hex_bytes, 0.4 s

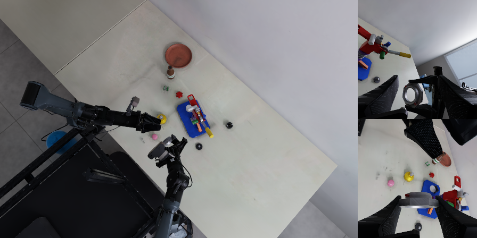R -46 1100 205, -18 65 73, 69 -44 57, 56. L -90 1039 269, 98 15 -11, 6 -84 -55, 67. Camera 1337, 0 96 27, 100 0 0

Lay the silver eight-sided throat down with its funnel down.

8C186A78D76D9589C9DB87188E07CB6EF7D1702534
